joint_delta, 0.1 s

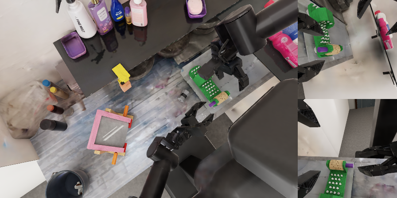R joints -111 -55 134 -135 -41 63 66, 167 -274 225, -58 -13 -80, 81 1 -59, 103. L joints 5 28 -58 -96 -17 -13 -21, 138 -170 101, 9 -95 -31, -97 0 -26, 66. Camera 188 155 950, 18 -12 -98, -56 -83 0

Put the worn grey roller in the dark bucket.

R492496505497501504505500 L500500500500500500500501
